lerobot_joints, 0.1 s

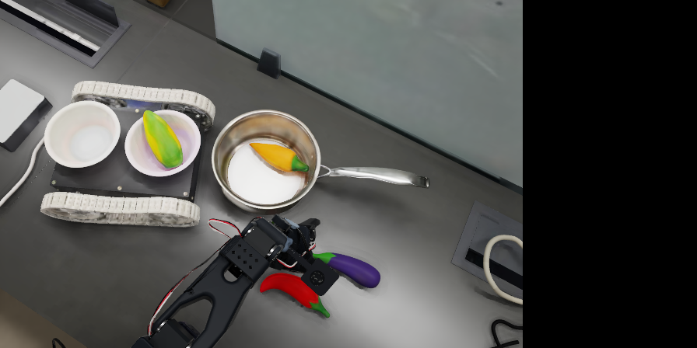R joints 11 -5 19 56 -54 24, 245 -106 29, 23 -46 -86, 93 36 6, 59. Camera 99 -63 667, 32 15 -93, 50 -87 3
{"j1.pos": 10.6, "j2.pos": -5.0, "j3.pos": 18.8, "j4.pos": 56.4, "j5.pos": -54.4, "j6.pos": 24.3, "grip.pos": 58}

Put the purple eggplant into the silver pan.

{"j1.pos": 13.3, "j2.pos": -1.1, "j3.pos": 8.9, "j4.pos": 64.6, "j5.pos": -54.7, "j6.pos": 23.0, "grip.pos": 58}
